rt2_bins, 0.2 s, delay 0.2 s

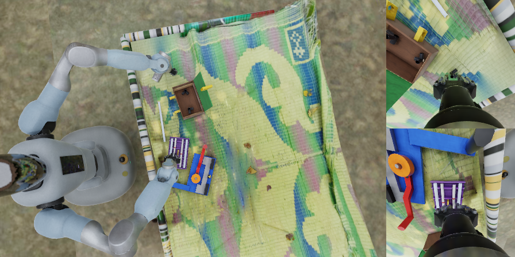R 516 -52 20, 10 33 -94, -95 31 0, 11. L 622 442 38, 20 16 -97, -69 72 -3, 35. Camera 634 -57 1429, 2 9 -100, 97 -22 0

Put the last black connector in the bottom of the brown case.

0 128 128 128 128 128 128 194 128 128 128 128 128 126 253
